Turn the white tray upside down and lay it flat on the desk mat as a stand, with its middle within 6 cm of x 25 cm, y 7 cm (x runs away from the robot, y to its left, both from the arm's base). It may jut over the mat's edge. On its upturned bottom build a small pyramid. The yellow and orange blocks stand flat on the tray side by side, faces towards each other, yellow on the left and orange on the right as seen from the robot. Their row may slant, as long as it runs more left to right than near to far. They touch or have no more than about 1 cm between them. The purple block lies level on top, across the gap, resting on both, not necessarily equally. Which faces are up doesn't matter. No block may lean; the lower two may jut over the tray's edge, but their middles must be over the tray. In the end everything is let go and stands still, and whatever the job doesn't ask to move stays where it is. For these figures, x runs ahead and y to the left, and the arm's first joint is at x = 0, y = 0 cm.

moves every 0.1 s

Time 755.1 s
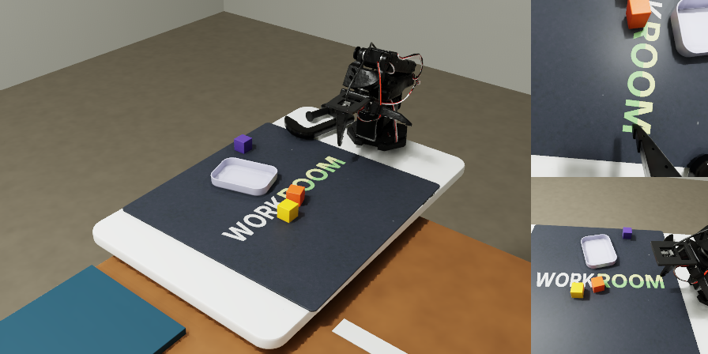C532 R540639493471587460414495552115

R490497496503502500460
R480494492505504499460
R474495490508505497460
R471497488509505496460
R469500487509503495460
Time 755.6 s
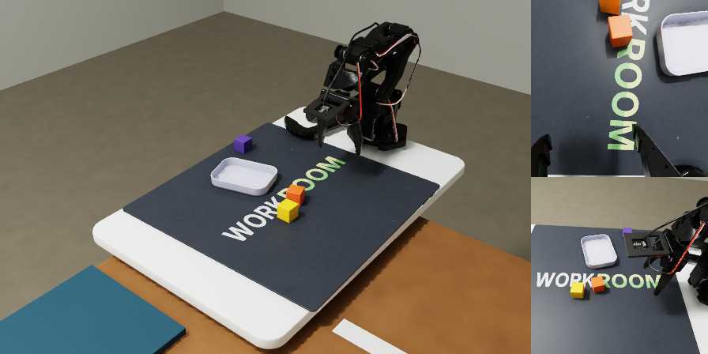C532 R530637487474592472416492553053

R467502486509502494461
R476502491507501495476
R478503492507499495489
R476504491509497493500
R478504492508497493500
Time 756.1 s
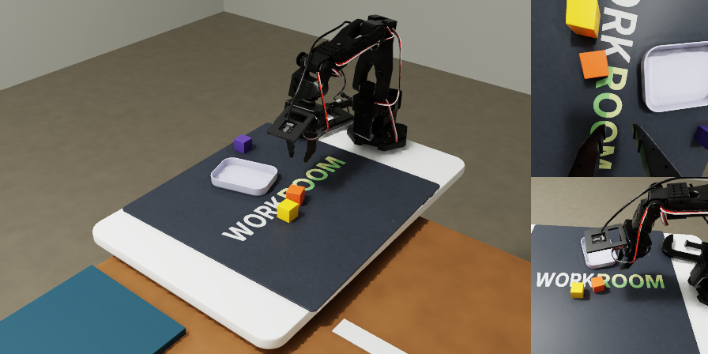C532 R517639481484598485413493548021

R482504494507497494500
R485504496506497494500
R487504497505498495500
R489503498503499497500
R492502499502499498500
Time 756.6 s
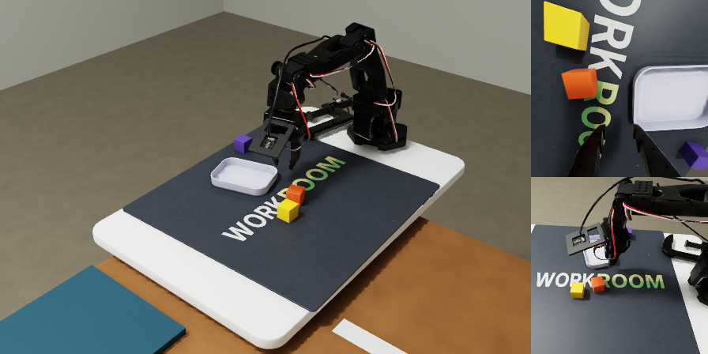C532 R511640478493600494409496541021

R493502500503499497500
R493503499503498496500
R492503499503498497500
R492503499503499497500
R493502500502499497500
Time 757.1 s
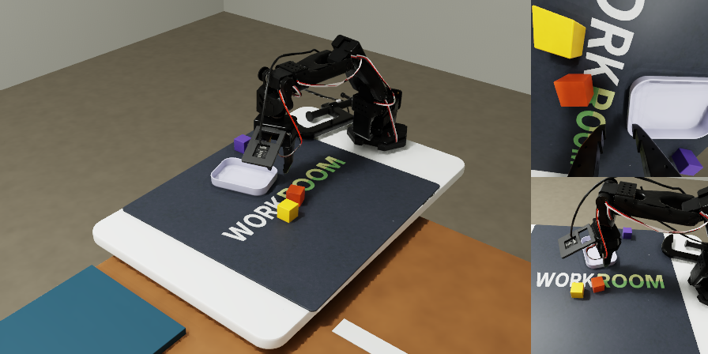C532 R509641476500600499407500536021

R496501501
R497500502
R497500502
R498500502
R498500502
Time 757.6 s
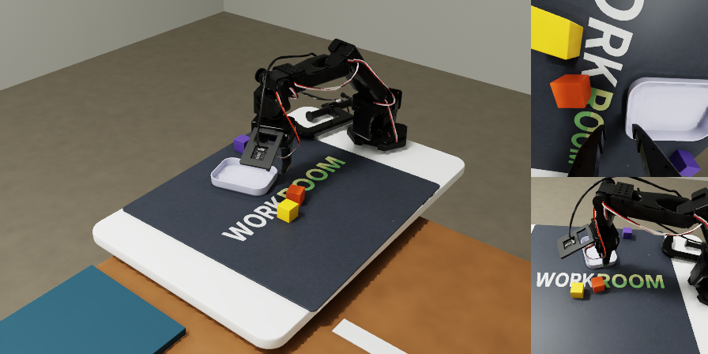C532 R508642477501600500407500536021

R498500501
hold
hold
hold
R499506501
R500513502
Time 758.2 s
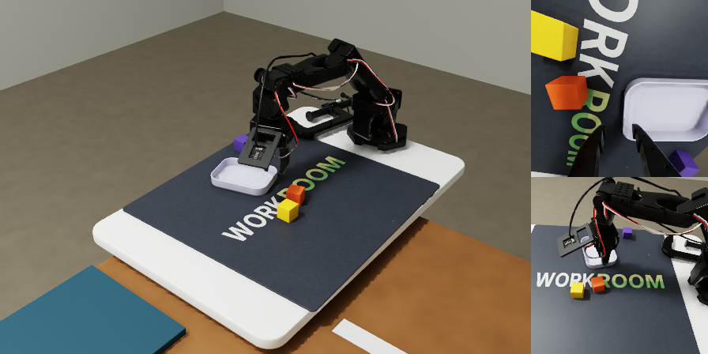C532 R508642477500600499407500537021

R502517502
R502517502501501499500
R501513501
R501508500
R502505501501500499479
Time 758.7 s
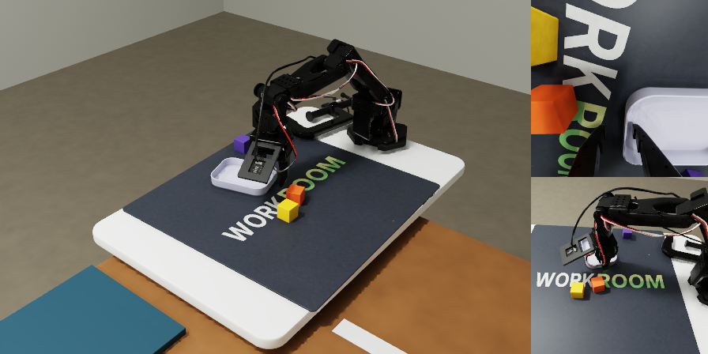C532 R508648477500600500407500537021

R502503502501500499479
R501502501500500499490
R502502501
R502502501
R501502501
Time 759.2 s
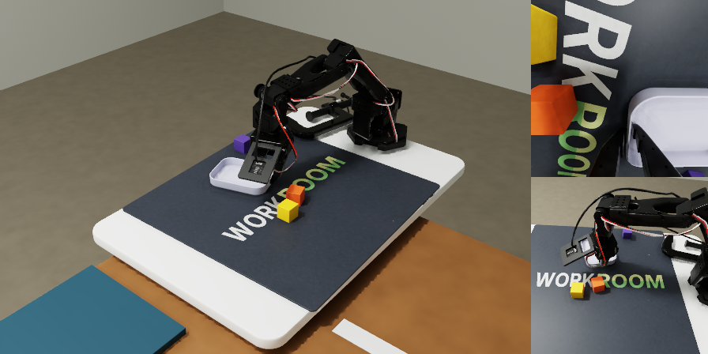C532 R508649477500600500407500537004

R501489501
R500476500500500500497
R499481499
R497492498498500503498
R498496498
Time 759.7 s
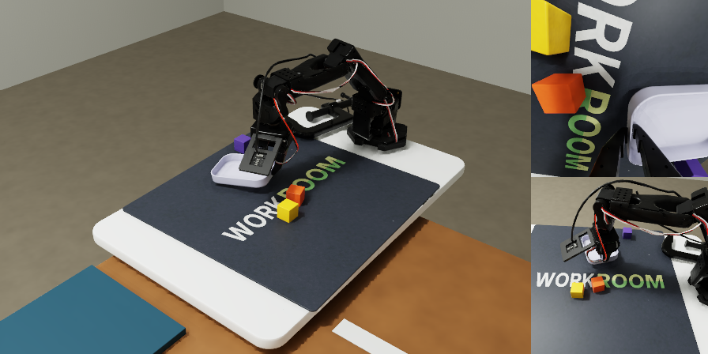C532 R508645478502600502407502537003

R499495498
R499496499
R499497499
hold
hold
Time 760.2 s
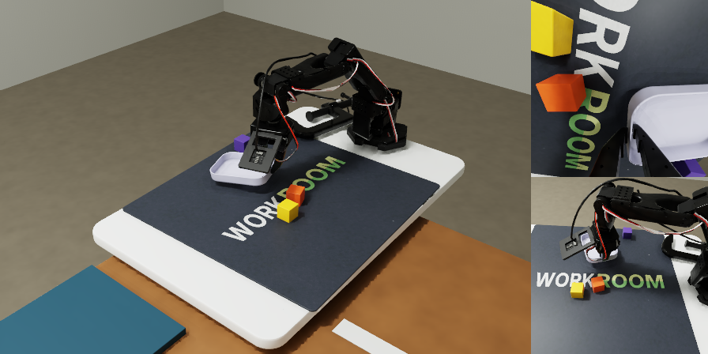C532 R508644478501600500407501537003

hold
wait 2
R503497496497504504498
R506493491493507507498
R508490489491509509498
R509489488489509509498
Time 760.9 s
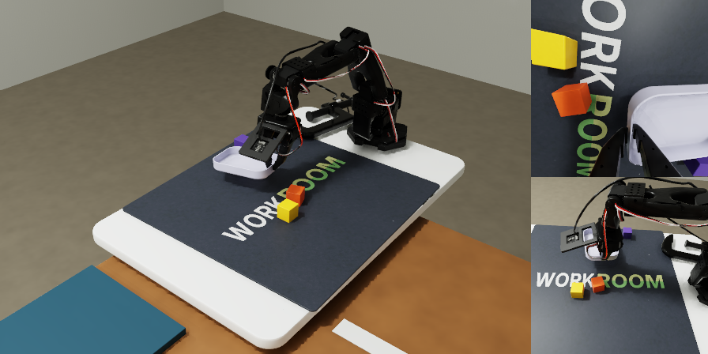C532 R509641475489599490413496550003

R510488489489509508498
R510489489488509507498
R509489488487509507498
R510489488486508506498
R510488489486508505498
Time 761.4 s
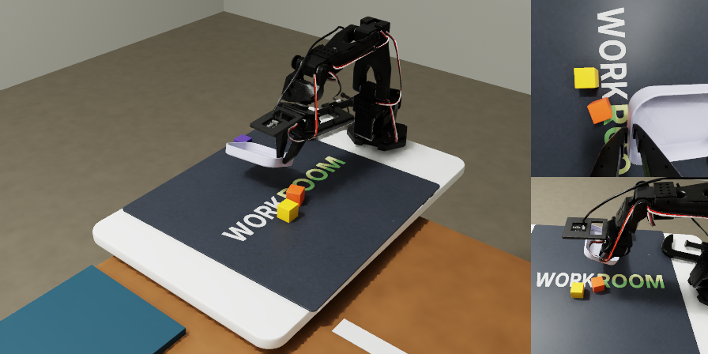C532 R513635470473592472426499567003

R510488489486507504498
R510489489485507504498
R510489489484507503498
R509489489484506502498
R510489489483506501498
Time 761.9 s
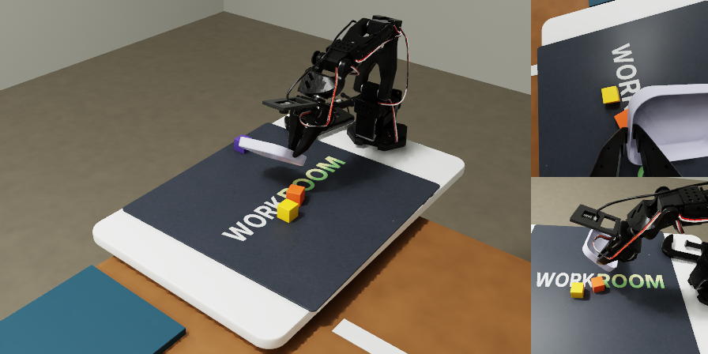C532 R516629465462579452437516576003

R510488489483505500498
R510488489483504500498
R510489489483504498498
R510490490483504498498
R510489490483503497498
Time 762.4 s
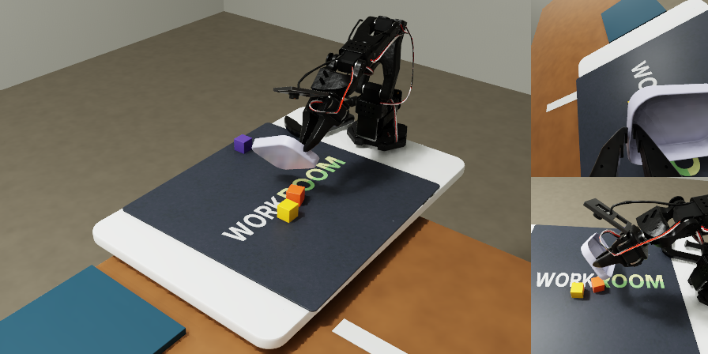C532 R520623461457563435446539574003

R511489489483502497498
R510489489483501497498
R510490490483501496498
R510494491483501494498
R510497491484500494498
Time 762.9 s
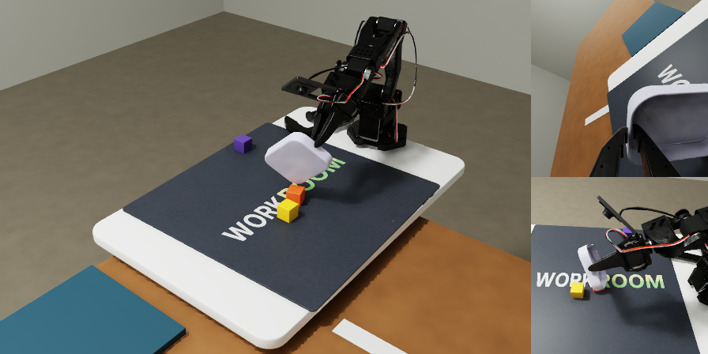C532 R524617456456540420455567558003

R510499491485499494498
R510500491484499493498
R511502490485498492498
R511504491486497492498
R510505491486497492498
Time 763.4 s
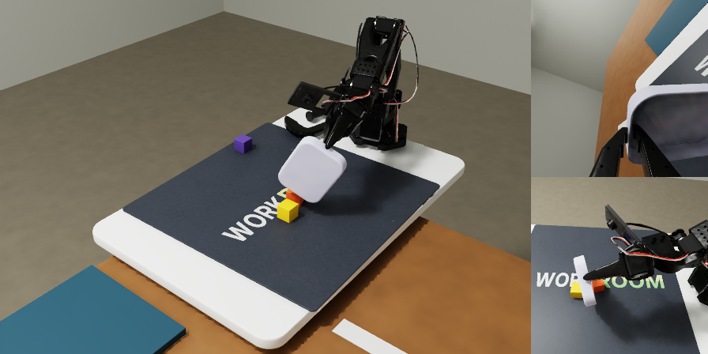C532 R527615452459518411463586535003

R510507491486497491498
R510505491486496491498
R510505491486495491498
R510506491486495491498
R510507491486494491498
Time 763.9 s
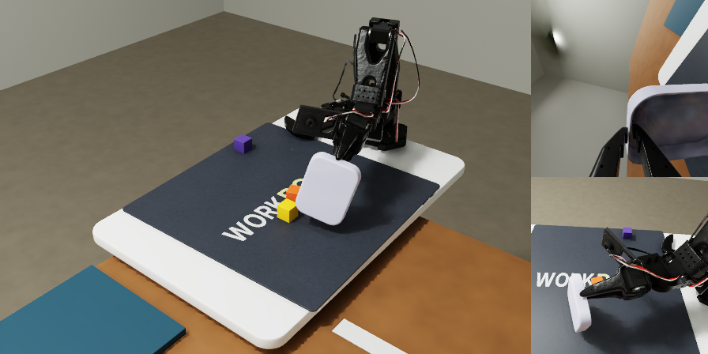C532 R531617448465496406478597504003

R510507490486494491498
R510506490486493492498
R509507491487494493498
R508508492490494494498
R507507494493495495498
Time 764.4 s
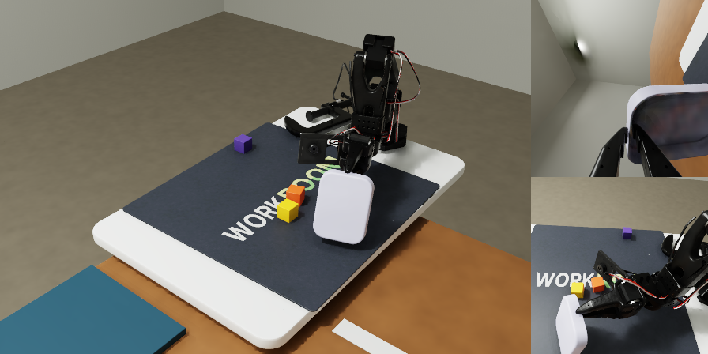C532 R534620445471479407492598481003

R505507496497497497498
R503507498
R504507498
R503506498
R503505498
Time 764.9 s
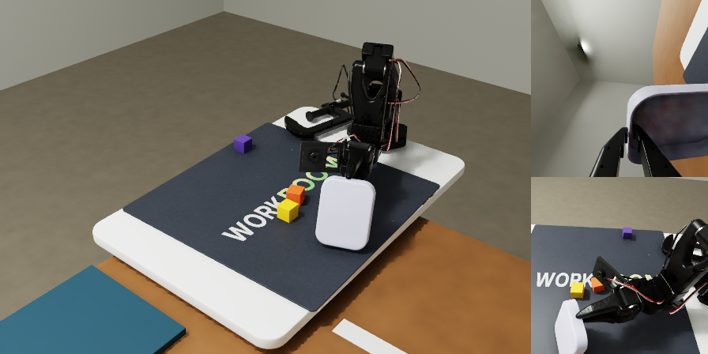C532 R534622444471476407493597477003

R504504498
R503504498
R503504498
R504504498
R504503498
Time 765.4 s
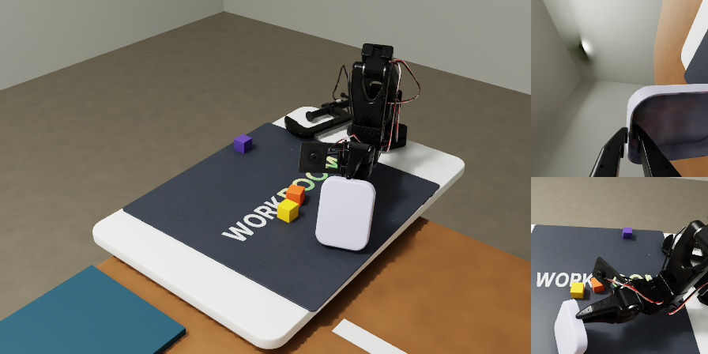C532 R534622444471475407493597477003

R503503498
R502502499
R502502500
R502501500
R501501499
hold
R501501500500500500540
R500501500500500500540
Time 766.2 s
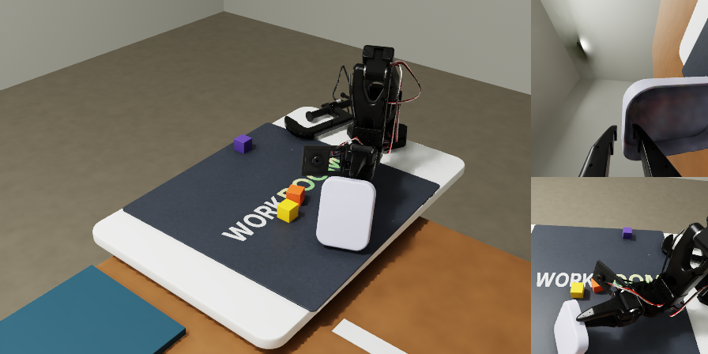C532 R535623444473477406494597478022

R500501505506501500540
R501502510513502501539
R502505514517501501527
R503507515517501500514
R503508514516500504500
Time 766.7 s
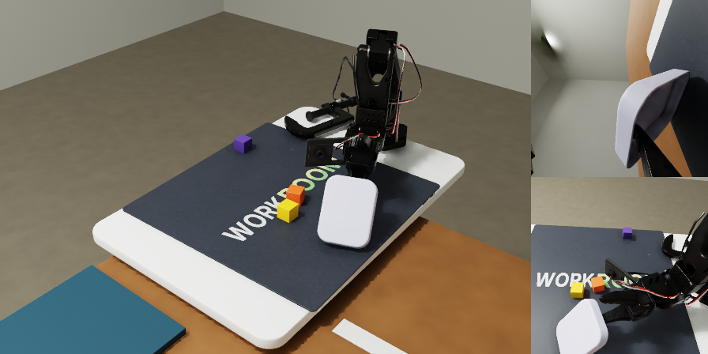C532 R537628449473504404495600506070

R503508511515499508500
R503507509514498510500
R503506507512497512500
R504506506512496512500
R504508506513496512500
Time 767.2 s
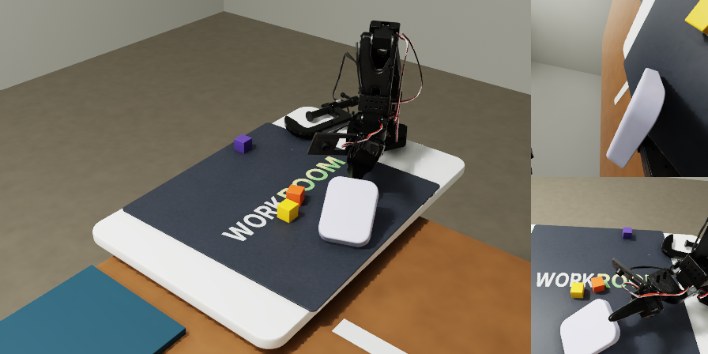C532 R539634453475527407475591533070

R503508505512495512500
R503508505512495512500
R502507504512494512500
R502505503511493513500
R502505502510493512500
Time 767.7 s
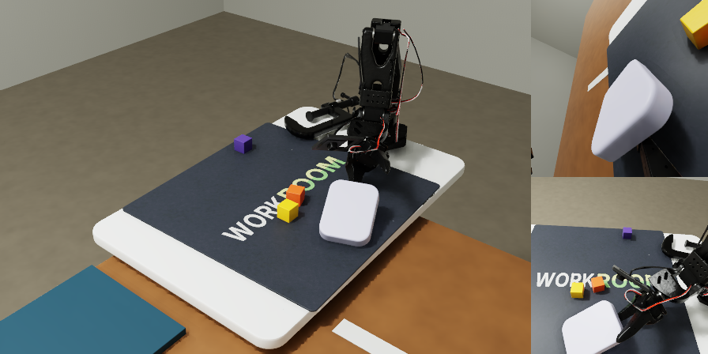C532 R541639455477543413454575549070

R502506502510492512500
R502506502511492512500
R501505501510491511500
R500503499508492510500
R500503500506493508500
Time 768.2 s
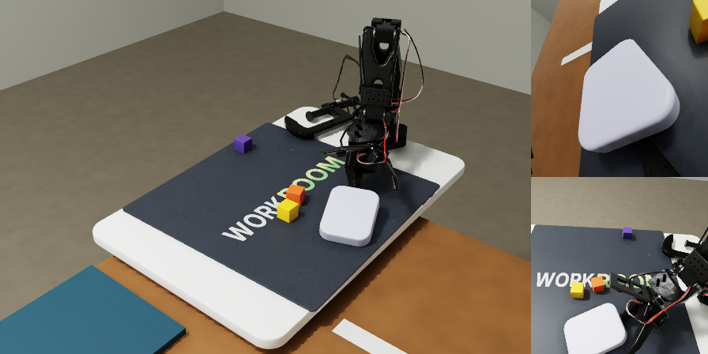C532 R543646458481560422434551555070

R500502499504494507500
R499500498503496505500
R499501498504495505500
R500503500505494507500
R501504500506493507500
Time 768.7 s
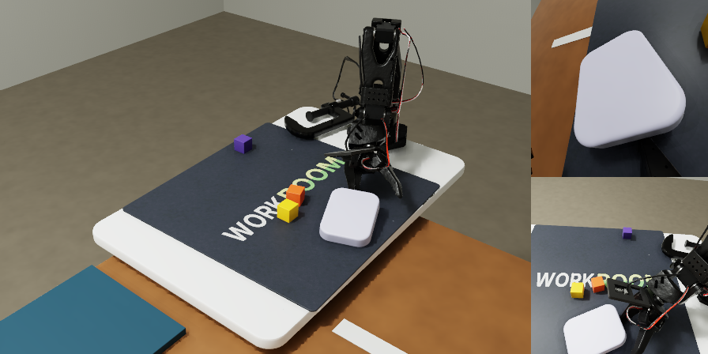C532 R544648459483566427424538552070

R500501499503496504500
R499498498
R498498498
R498498498
R498498498
R499499498
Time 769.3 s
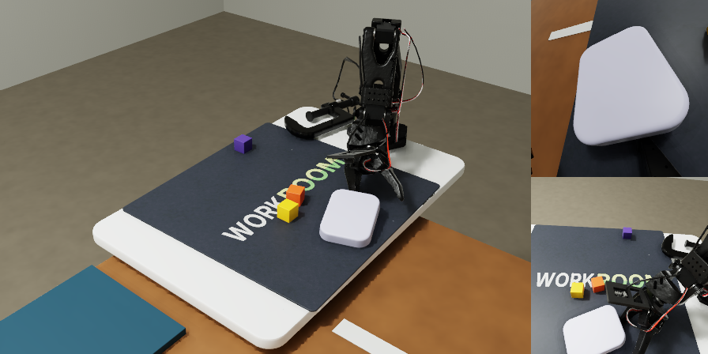C532 R544648459483568428421534551070

hold
hold
hold
R501499507503500500500
R504499515506500499500
R504491515509500498500
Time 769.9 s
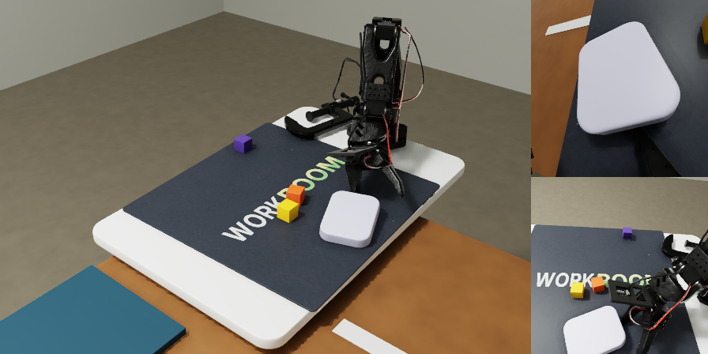C532 R545648462485573433421531552070

R504485513511500497500
R491478504509503499468
R479475498509506501468
R469483495509508502478
R464492494508508502494
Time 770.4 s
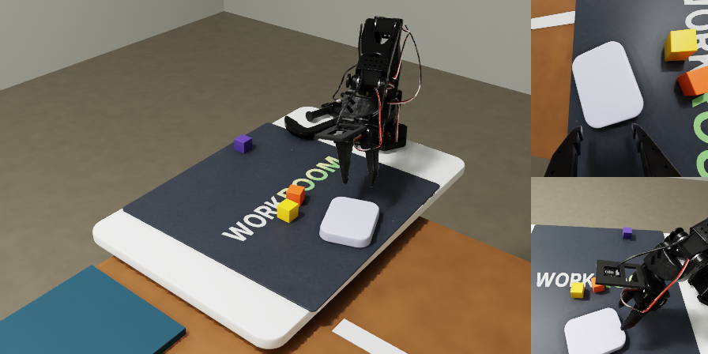C532 R539639463483583448423521560040

R463499496511508500500
R475499497507506499500
R477501497508503499500
R474502497511501499500
R473502497509502498500
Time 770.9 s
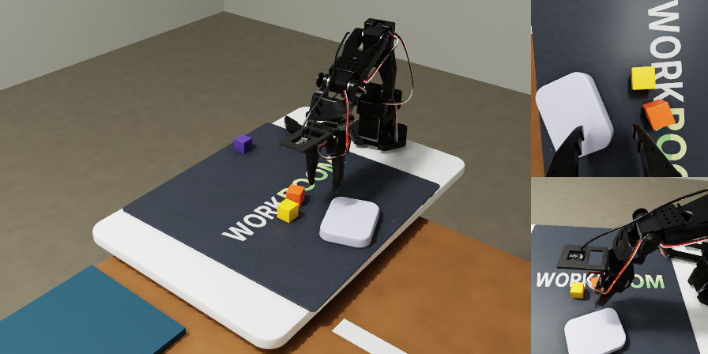C532 R525638460480591464426510567039

R484502499505502499500
R487503499505500499500
R486503500507499498500
R486503500506499498500
R488503500505499498500
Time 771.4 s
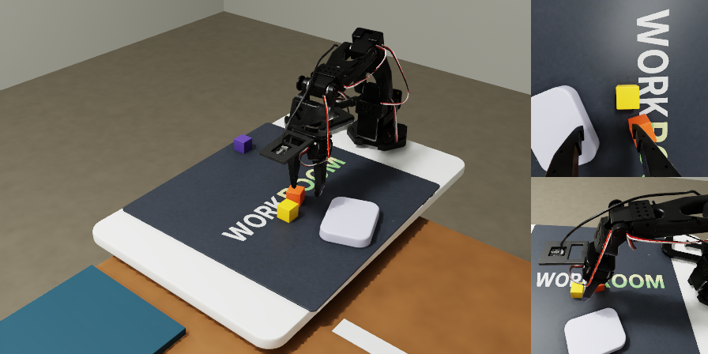C532 R518639458483595474425505566039

R491503500504500498500
R492503501504500498500
R492503501504499498500
R491503501504499498500
R491504501505499498500
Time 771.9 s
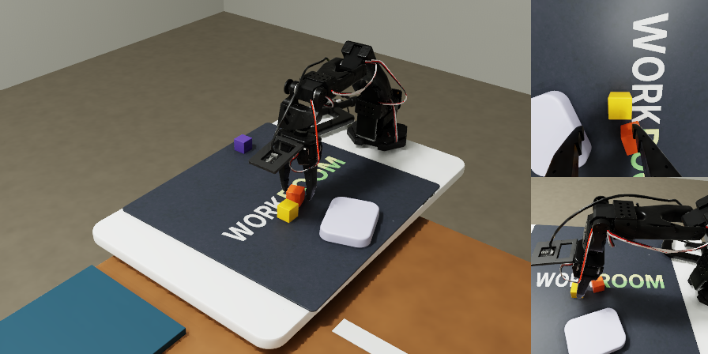C532 R514640457487597481422502563039

R494503501
R497502502
R498501503
R498500502
R498500502
R498500502
R499500502
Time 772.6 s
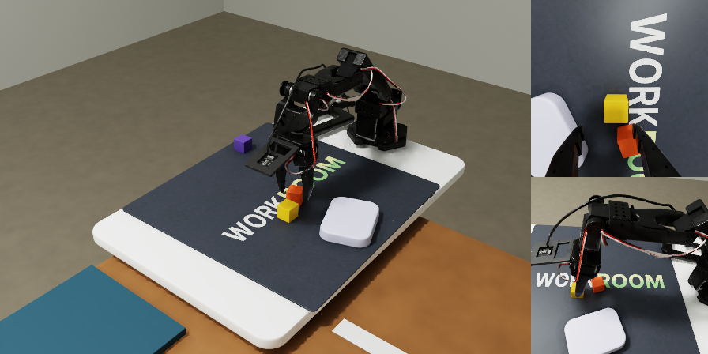C532 R513640457487598482422501563039

hold
hold
hold
R498508499500502500500
R497517499500503500500
R498520499
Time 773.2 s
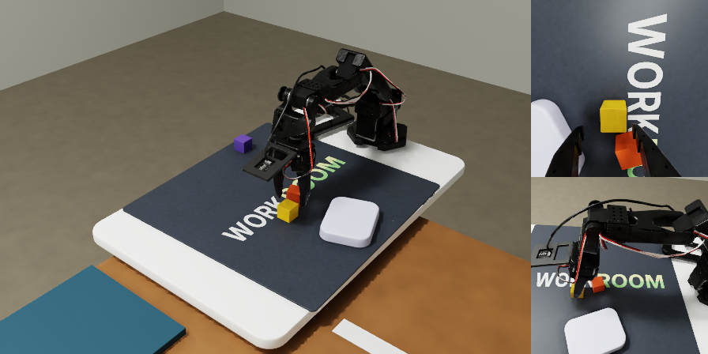C532 R512644457487597482423501564039

R499518499
R498513498
R498509498499501500500
R499504498499501501462
R500501500500501500462
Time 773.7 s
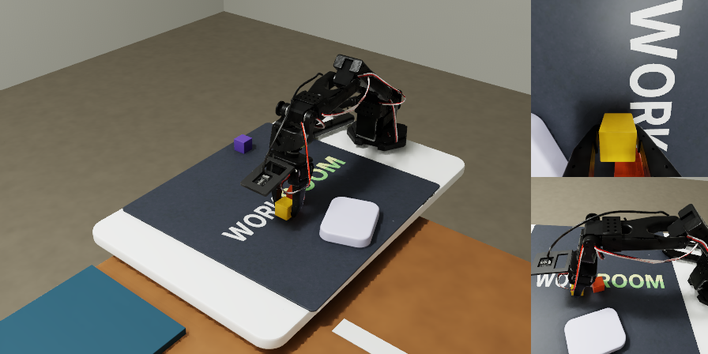C532 R512648456487597482423501564025

R500501500500500500475
R500501500500500500478
R500501500500501500478
R500501500500501500478
R501488501
R502476502
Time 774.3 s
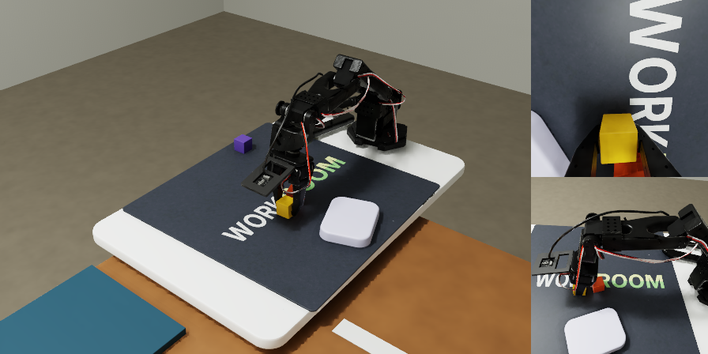C532 R512647457489598485423501564024

R500481500
R498490497497500502490
R499497499
R499497499
R500497499
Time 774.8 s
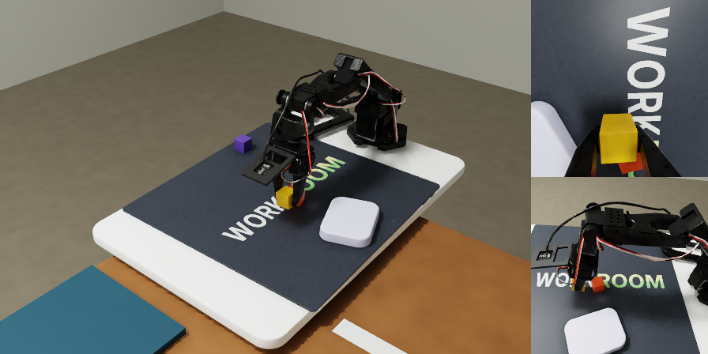C532 R512644457488598483423501564024

R499497499
hold
hold
hold
hold
R511497498500497500490
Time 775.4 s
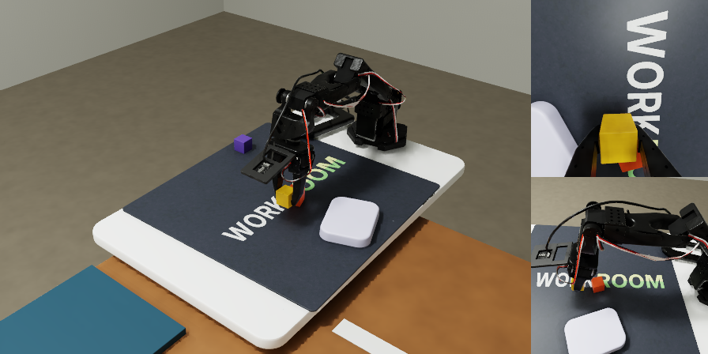C532 R512643457487598483423501564024

R521494495499494500490
R529493494499492499490
R538493492500490499490
R533495494500491499490
R533498494499490499490
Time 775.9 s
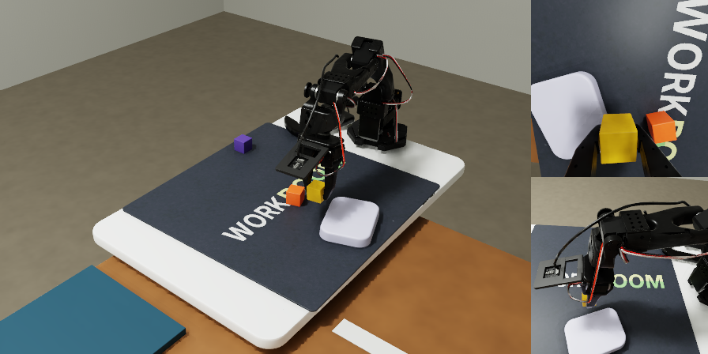C532 R524640456490598482417502556024

R534499494499490499490
R532499494500491499490
R521500496500494499490
R516504498500495500490
R517507498500496499490
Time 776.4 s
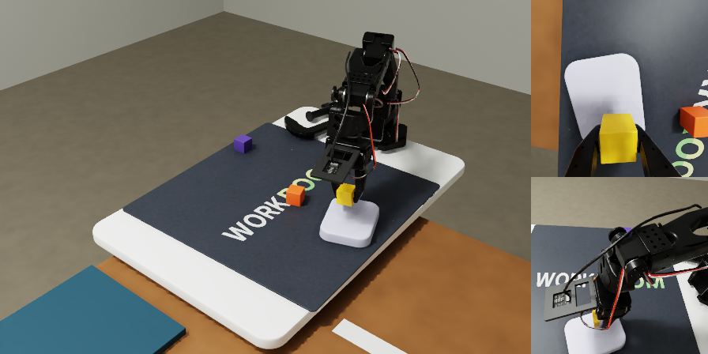C532 R536640454494598480412504547024

R517507498500496499490
R514505498500496500490
R511503498500497500490
R508505499
R505507500
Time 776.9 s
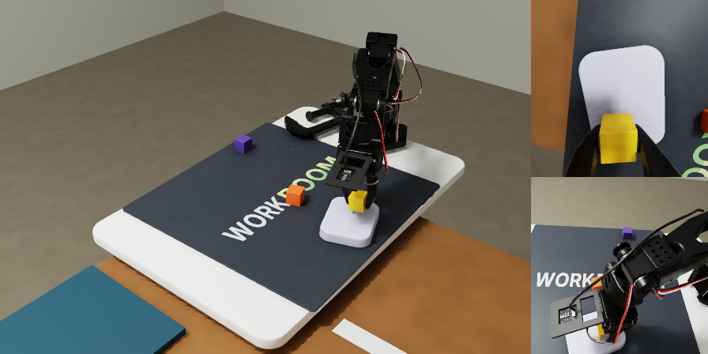C532 R540643453495598480410505544024

R504508501
R504509500501498500490
R504508501
R504505501
R504504501
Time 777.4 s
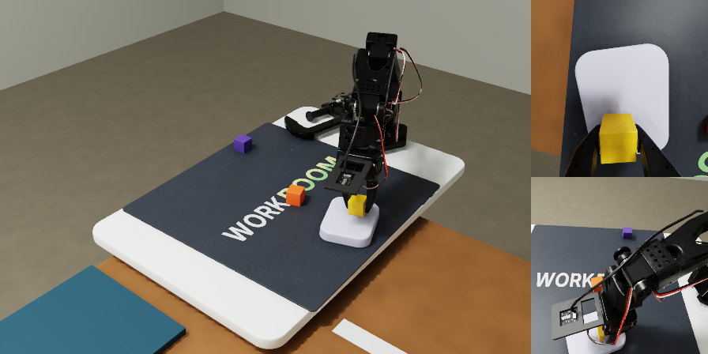C532 R540645453495598479410505544024

R504503501
R504502500
R504503500
R503502501
R502501500
R502502500
R502501501
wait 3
R501501500500500500514
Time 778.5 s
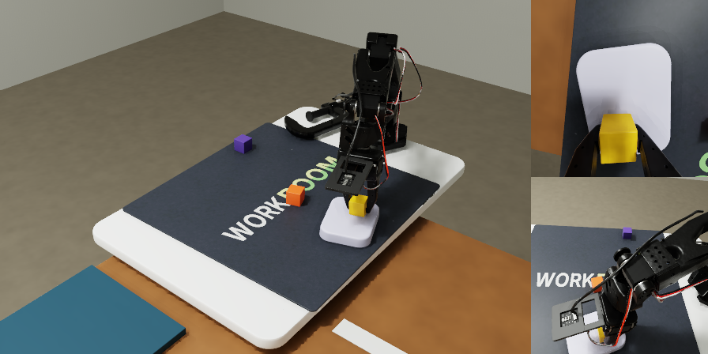C532 R541645453495598479410505544024

R501501500501500500508
R498494502500501500520
R491485504499504500515
R491475506499506500510
R493466506498508500500
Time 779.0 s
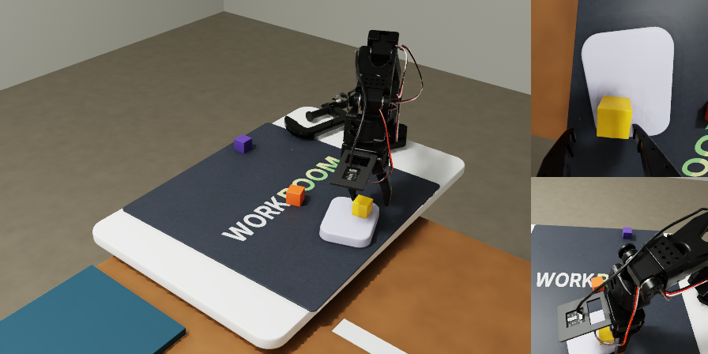C532 R543641456497599484410504544045

R486473505497515499493
R479486506498520499492
R478494508500521498495
R479496507500521498500
R480497508500521498500
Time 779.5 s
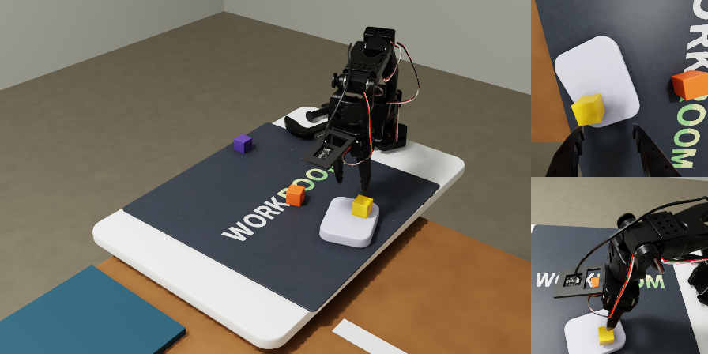C532 R536637459495599486428506569039

R480498507500522498500
R480499508500522498500
R481499508500521498500
R482500508501521498500
R482499507501521498500
